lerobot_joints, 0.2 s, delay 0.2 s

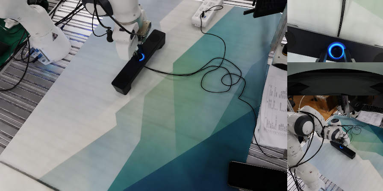R joints 4 6 3 -149 -2 155 46, 438 53 71, 0 0 -100, 13 -99 0, 34. Camera 850 -445 779, -37 40 -84, 88 45 -17
{"j1.pos": 3.7, "j2.pos": 6.3, "j3.pos": 3.2, "j4.pos": -148.8, "j5.pos": -2.0, "j6.pos": 154.8, "j7.pos": 46.0, "grip.pos": 42}

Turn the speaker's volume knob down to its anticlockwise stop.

{"j1.pos": 3.5, "j2.pos": 6.1, "j3.pos": 3.2, "j4.pos": -148.8, "j5.pos": -2.0, "j6.pos": 154.7, "j7.pos": 46.0, "grip.pos": 24}
